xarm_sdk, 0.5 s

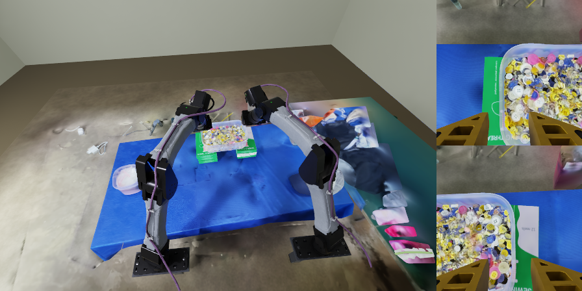R 526 -106 222, 62 8 -78, 6 -100 -6, 28. L 511 126 223, 61 -1 -79, 5 -100 5, 27. Camera -101 75 815, 63 -3 -78, -8 -100 -3
right.set_servo_cartesian([526.4, -105.8, 221.8, -175.9, -38.8, 1.0])
right.set_gripper_position(253)
left.set_servo_cartesian([511.5, 126.0, 223.3, 176.3, -37.2, 5.1])
left.set_gripper_position(246)

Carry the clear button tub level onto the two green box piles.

right.set_servo_cartesian([527.0, -107.0, 218.7, -176.5, -38.6, 1.0])
right.set_gripper_position(257)
left.set_servo_cartesian([511.1, 126.1, 218.8, 176.7, -36.5, 5.1])
left.set_gripper_position(255)
